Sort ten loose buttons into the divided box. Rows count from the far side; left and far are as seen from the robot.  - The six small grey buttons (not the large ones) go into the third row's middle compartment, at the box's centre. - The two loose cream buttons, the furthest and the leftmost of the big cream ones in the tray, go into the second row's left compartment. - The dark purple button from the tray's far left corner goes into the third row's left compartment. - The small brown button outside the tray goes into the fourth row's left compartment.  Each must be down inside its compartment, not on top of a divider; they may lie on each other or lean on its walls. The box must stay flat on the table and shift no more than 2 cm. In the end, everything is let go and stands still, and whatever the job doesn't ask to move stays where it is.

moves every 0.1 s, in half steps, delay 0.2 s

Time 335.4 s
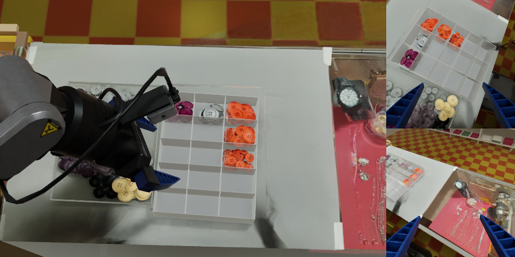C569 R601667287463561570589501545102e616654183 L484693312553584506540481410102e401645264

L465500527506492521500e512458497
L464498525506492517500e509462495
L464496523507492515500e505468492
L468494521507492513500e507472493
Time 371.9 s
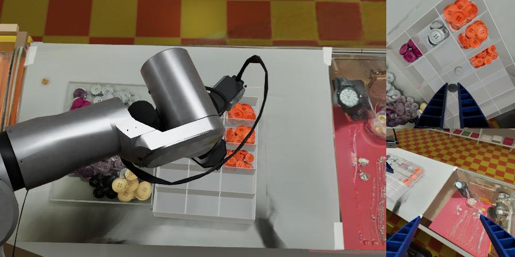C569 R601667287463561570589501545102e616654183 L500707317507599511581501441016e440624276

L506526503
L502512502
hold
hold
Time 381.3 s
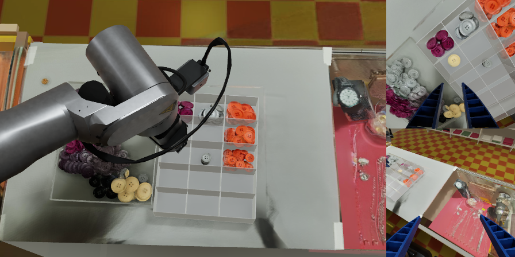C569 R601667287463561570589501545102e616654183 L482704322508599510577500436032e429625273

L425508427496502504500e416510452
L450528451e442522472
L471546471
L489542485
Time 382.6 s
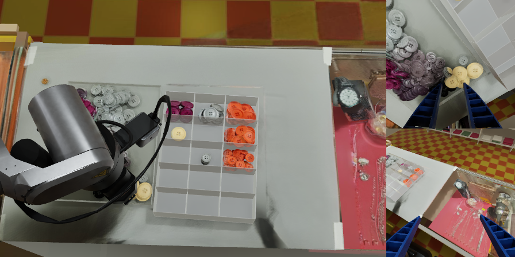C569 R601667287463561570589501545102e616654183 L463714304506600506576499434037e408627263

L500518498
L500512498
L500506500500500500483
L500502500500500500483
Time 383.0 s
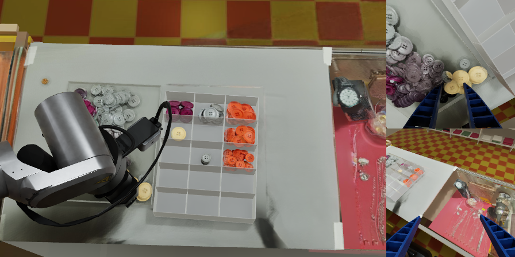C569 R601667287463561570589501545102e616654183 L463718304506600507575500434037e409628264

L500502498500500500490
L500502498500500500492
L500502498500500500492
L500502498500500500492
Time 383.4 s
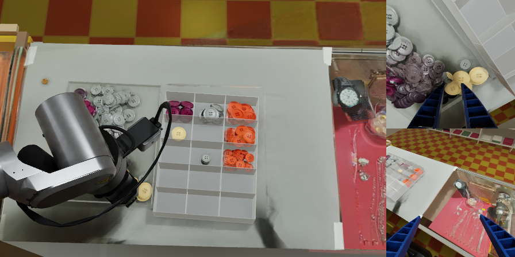C569 R601667287463561570589501545102e616654183 L463718304506600507575500434029e409628264

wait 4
L497498494
L495496489
L495492491
L498488498
L500476502
L500466504
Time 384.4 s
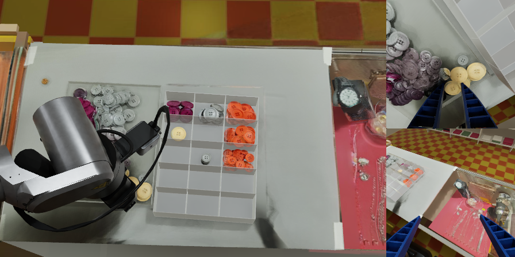C569 R601667287463561570589501545102e616654183 L463717302506600506575500434029e408628263

L510444517
L521426528
L557444560506498497490
L580472584507496495490e571508553
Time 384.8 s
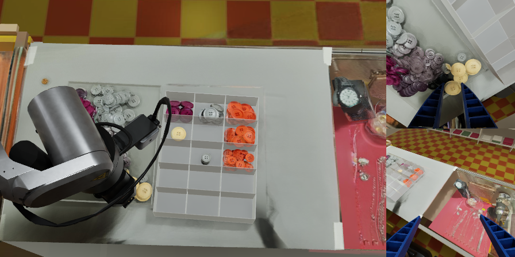C569 R601667287463561570589501545102e616654183 L463710303506600506576499434029e410626263

L586490587504498496490e583518558
L581496582504498496490
L570506569
L561514560
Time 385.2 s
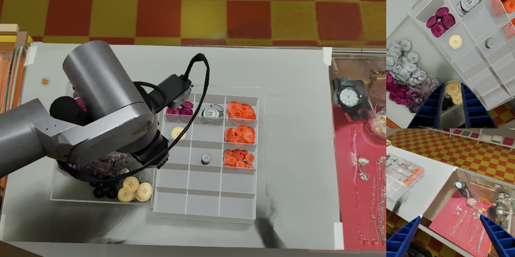C569 R601667287463561570589501545102e616654183 L479704319508599509577500436029e423626272

L539528538
L522536520
L507532513
L503522506
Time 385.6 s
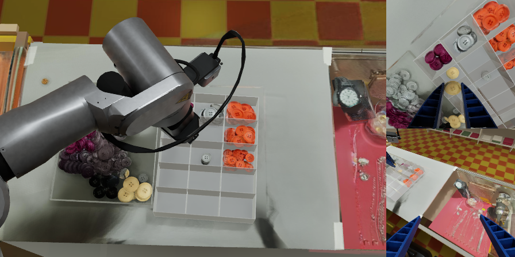C569 R601667287463561570589501545102e616654183 L489708329509599510577500436029e436631278

L502510504
hold
hold
hold
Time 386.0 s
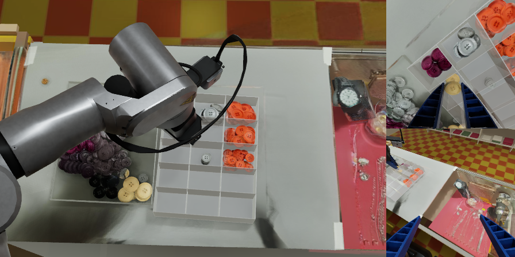C569 R601667287463561570589501545102e616654183 L490713330509599510577500436029e437633279

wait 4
L500498500502498500514
hold
hold
L498500500500500500493
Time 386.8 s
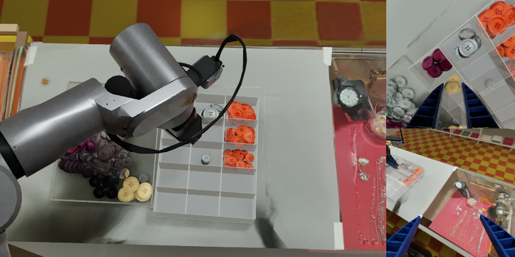C569 R601667287463561570589501545102e616654183 L490712331509599511578500437035e437633279

L498500500500500500493
L498500500500500500495
hold
hold
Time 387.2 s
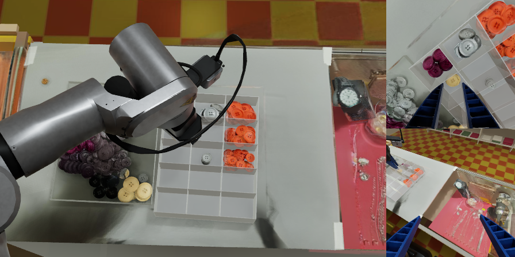C569 R601667287463561570589501545102e616654183 L490712331509599511577500437032e437633279

hold
L498488498
L498474498
L482458476500512498500
L468450455502522496500
L455468444503540492538
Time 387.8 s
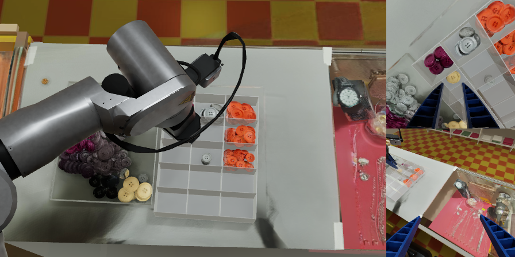C569 R601667287463561570589501545102e616654183 L489709329509599511576500435032e435632278

L454488437503558488538
L454500439503562486525
L459500444505562486506
L459500446503560486500
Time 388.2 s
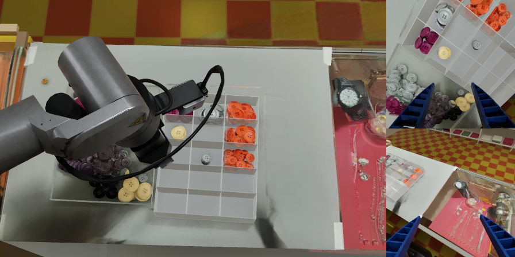C569 R601667287463561570589501545102e616654183 L480704318518598508550498413067e418629271

L459498446503560486500
L459510446503558488500e450510457
L461524446503554490500e457510462
L477540464501536492500
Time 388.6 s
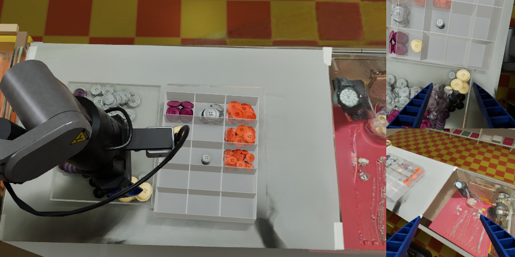C569 R601667287463561570589501545102e616654183 L471704306530595500505498400070e404632262

L496546482501520494500
L503538492500508498500
L502526496
L502512498
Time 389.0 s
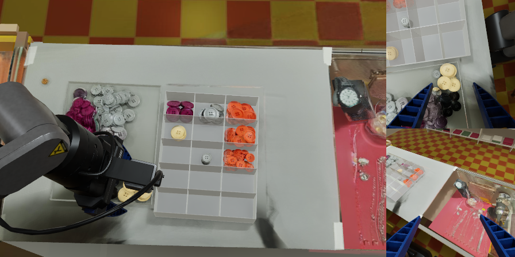C569 R601667287463561570589501545102e616654183 L468711300534594494481500402070e399635258

L500504498
hold
hold
L510506499500496500500
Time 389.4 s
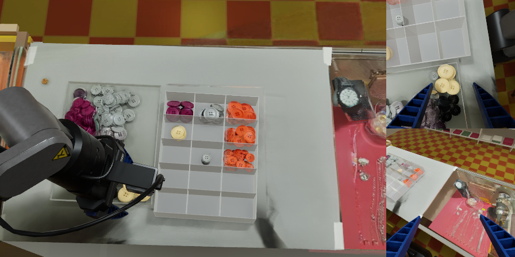C569 R601667287463561570589501545102e616654183 L468714300534594494481500402070e399636259

L518512498500492500500
L514516497
L504518498
L500518498
L500518498
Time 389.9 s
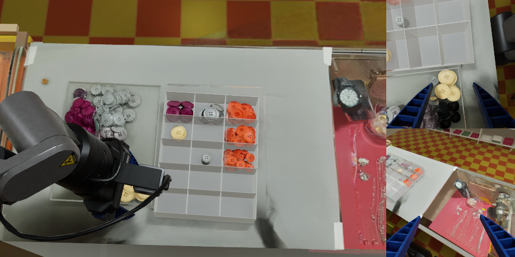C569 R601667287463561570589501545102e616654183 L470716300534594495485500401070e400637260

L500514500
L500510498
hold
hold
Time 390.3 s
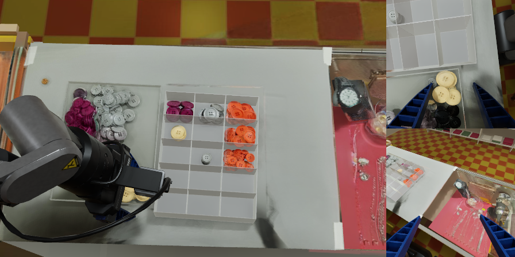C569 R601667287463561570589501545102e616654183 L470719300534594495485500401070e400638260

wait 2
L500502502
L499502506
L503502508
L503502508
L505502507
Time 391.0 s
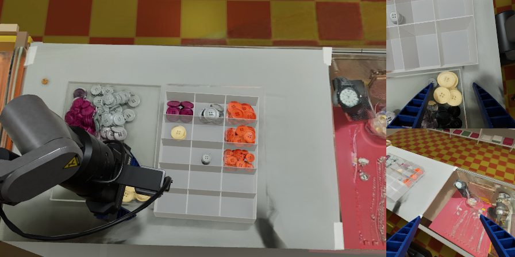C569 R601667287463561570589501545102e616654183 L471719300534594495485500401069e400638261

L505502509
L505502509
L505502509
L505502509
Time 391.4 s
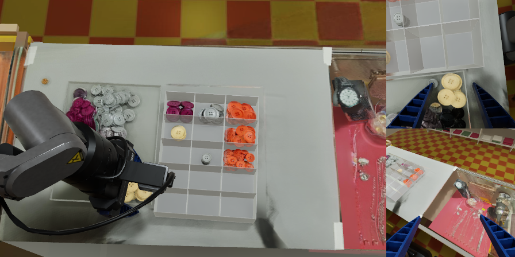C569 R601667287463561570589501545102e616654183 L472719302534594495485500401069e401638262

L505502509
L504496504
L500490502
L500480500
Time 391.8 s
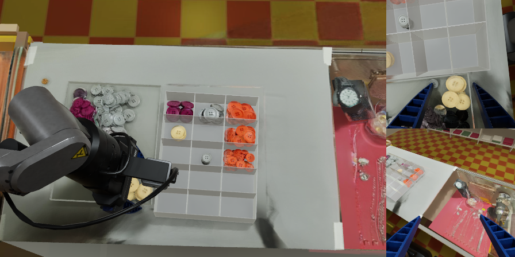C569 R601667287463561570589501545102e616654183 L473719303534594495485500401069e403638263

L500472502
L502464520504516504460
L505462537505532511460
L512476543505538513466
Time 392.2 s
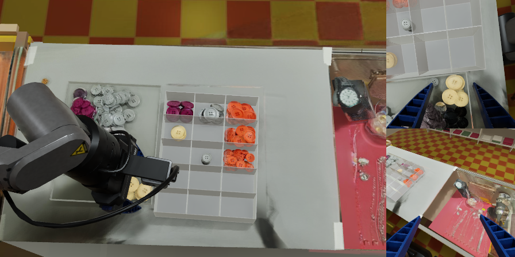C569 R601667287463561570589501545102e616654183 L473716303533594494482500402063e404637264

L510496543505538513485
L508506525503522508495
L507508509502508502500
L502506502e508488501
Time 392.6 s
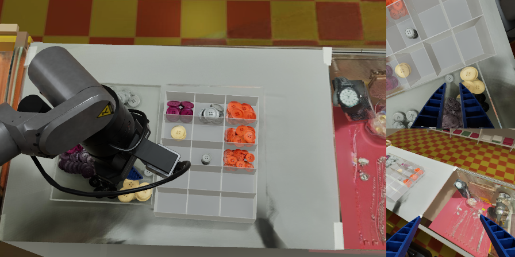C569 R601667287463561570589501545102e616654183 L474713311523597489458500409023e413637271

Le506486499
L500496504
L502496502
L502496500
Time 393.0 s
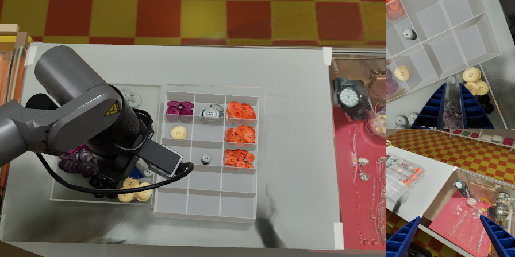C569 R601667287463561570589501545102e616654183 L474715311522597489456500410022e415636272

L502496500
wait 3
L502512500
L504524500
L504530498
L504526496
L502516496
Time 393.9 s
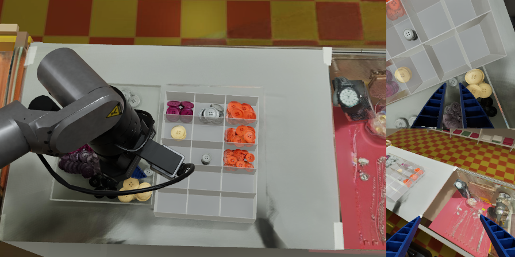C569 R601667287463561570589501545102e616654183 L475717312522597490456501410022e415637272

L500512496
L500506498500500500487e506490501
L498504498500500502487e506490501
L496504500500500502492
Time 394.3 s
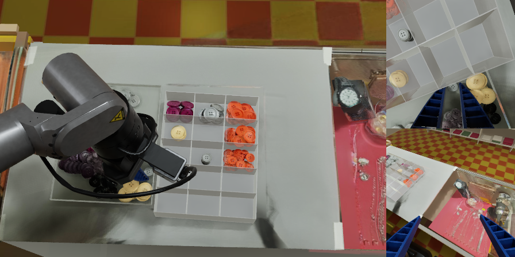C569 R601667287463561570589501545102e616654183 L476719312522597490456501410020e416638273

L498504500498500502493
L498504498498500500493
hold
hold
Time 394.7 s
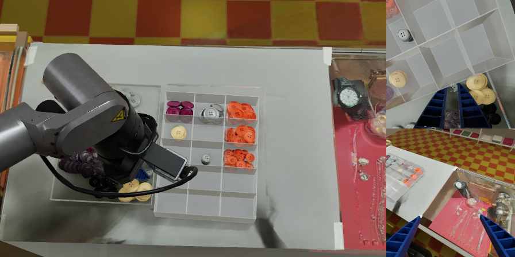C569 R601667287463561570589501545102e616654183 L476720312522597490456500410017e417637273

hold
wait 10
L498488498
L498472498
L502446502500474502490
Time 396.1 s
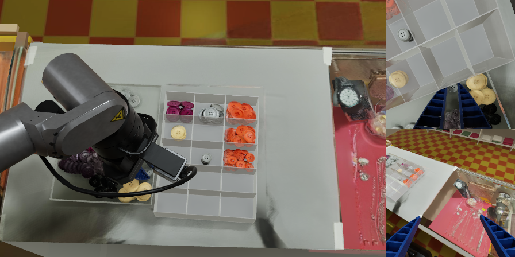C569 R601667287463561570589501545102e616654183 L476719311522597489456500410017e416636273

L505430507502446504490
L516438505501438506490
L527452507499436506490
L537470508499436506490
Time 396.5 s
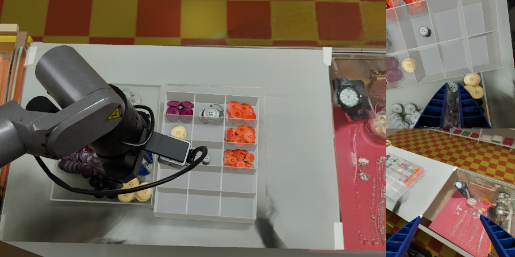C569 R601667287463561570589501545102e616654183 L477710312522597494482498402017e416631271

L543480510501436506490
L545490510501436506490
L547494511501436506490
L549498509499436506490e550498519
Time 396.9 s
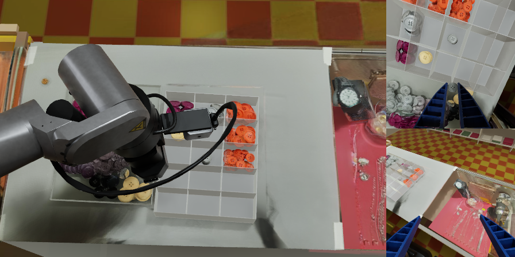C569 R601667287463561570589501545102e616654183 L484704313518598503532497405017e422624271

L553496511499436506490e554508523
L565508512500446502490
L571516515502456502490
L549532515500478502490
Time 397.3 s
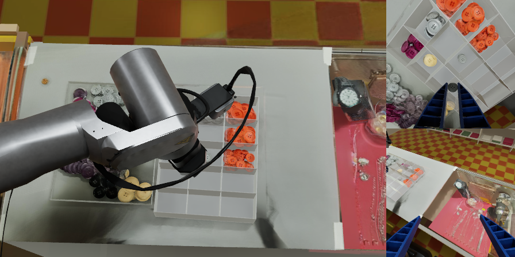C569 R601667287463561570589501545102e616654183 L494705315511599510573499431017e433623274

L527542513e528536521
L507538509e506536517
L506526501
L504508500
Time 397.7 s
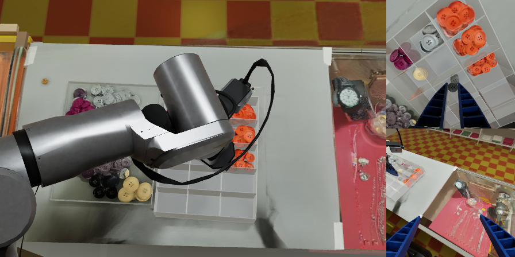C569 R601667287463561570589501545102e616654183 L503712318508599511582500442017e443627278

hold
hold
hold
L502498502502500500514
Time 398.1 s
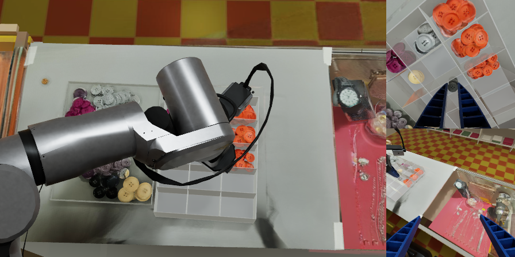C569 R601667287463561570589501545102e616654183 L503714318508599511581500442017e443629279

L502498500502500500508
hold
hold
hold
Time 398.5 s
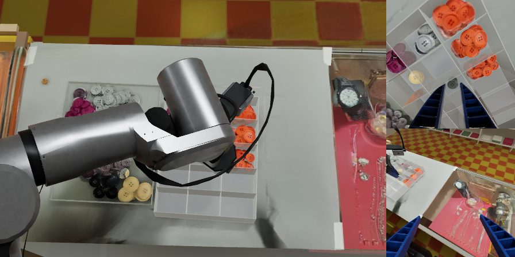C569 R601667287463561570589501545102e616654183 L503714318508599511582500442025e443629279

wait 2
L498486500
L496470498
L471452509
L448442521
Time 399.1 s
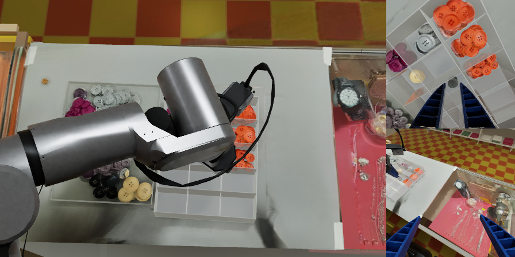C569 R601667287463561570589501545102e616654183 L503712318508599512582500442025e442628278

L413462544500492498510
L396486556500488498510
L382504561500484500505
L382504561502482500500
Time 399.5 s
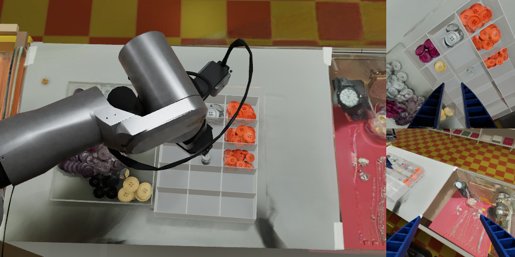C569 R601667287463561570589501545102e616654183 L490704324508599512582500443031e435626276

L382502561502480500500
L382502561500480498500
L384502559500482498500
L386504556500484500500
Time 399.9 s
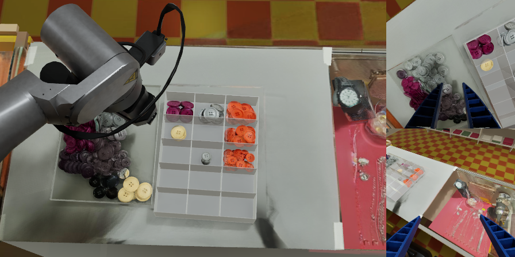C569 R601667287463561570589501545102e616654183 L467704337507599515588501453034e425629274

L407514547500488500500
L424526541500488498500
L456542524498494498500
L479552512
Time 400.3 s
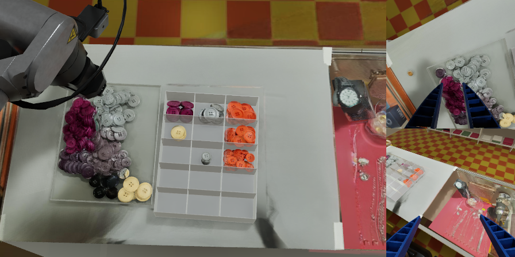C569 R601667287463561570589501545102e616654183 L446705348506598517592501462034e423634275

L498542504
L498528502
L500514502
L500508500
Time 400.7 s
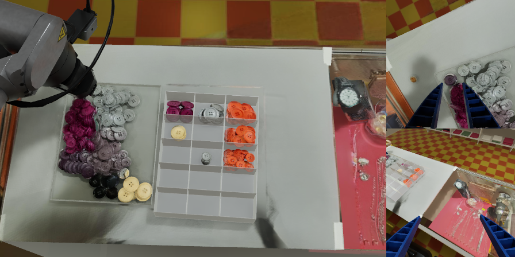C569 R601667287463561570589501545102e616654183 L442713351507598516593500463034e423639277

hold
hold
L496506500
L492512499
L494516499
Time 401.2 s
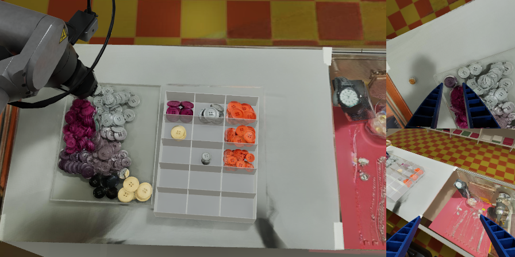C569 R601667287463561570589501545102e616654183 L442714351507598516593500463034e423640277

L496520502
L500522502
L500522502
L500516502
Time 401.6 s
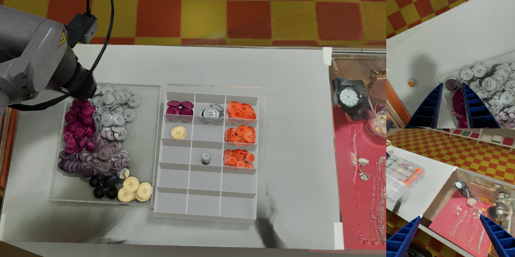C569 R601667287463561570589501545102e616654183 L441717352507598516593500464034e423641277

L500510500
L500504500
L500504498
L500504498
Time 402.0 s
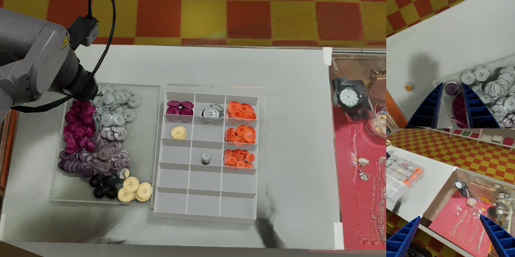C569 R601667287463561570589501545102e616654183 L441720352507598516593500464034e424643278

L500504498
L500504498
L500504498
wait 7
L500504498500498500485
L500504498500498500485
L498504496500500502491
L498504496498502502492
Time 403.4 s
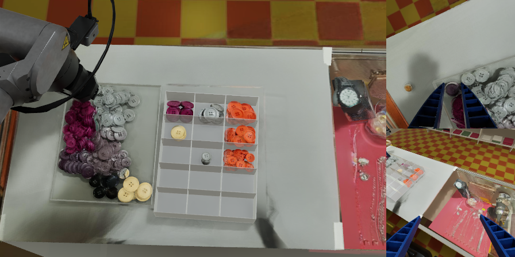C569 R601667287463561570589501545102e616654183 L441720352507598517593500464027e423643278

L498504496498502500492
L498504496
L498504496
L498504496
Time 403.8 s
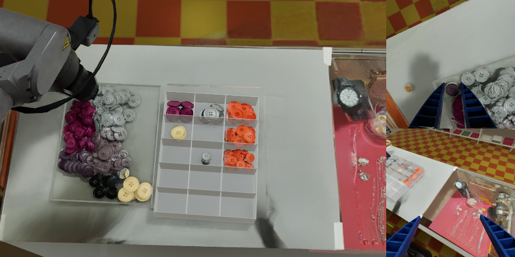C569 R601667287463561570589501545102e616654183 L441720352507598517593500464027e423643278

L498504496
L498504496
L498504496
L498504496
L498504496
L498504496
L498504496
L498504496
L498504496
L498504496
L498504496
L497500506
L497498514
L499494512
L501490506
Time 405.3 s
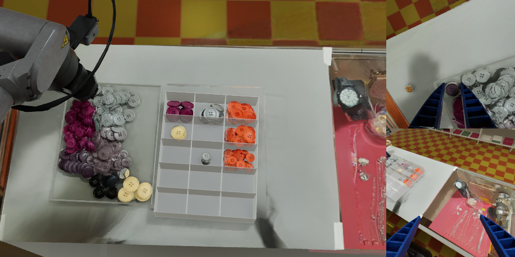C569 R601667287463561570589501545102e616654183 L441720353507598516593500463027e424643278

L502480504
L504472504
L504460504
L504454502
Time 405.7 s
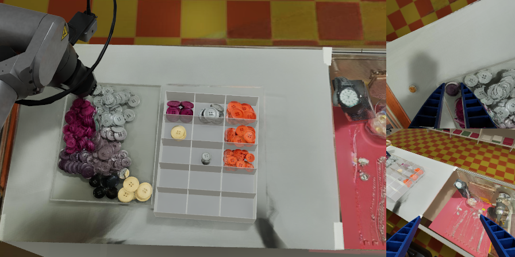C569 R601667287463561570589501545102e616654183 L440718354506599516593500464027e427644279

L525436488502504500490
L543424474502508500490
L577446449500518500490
L599476429500524502490
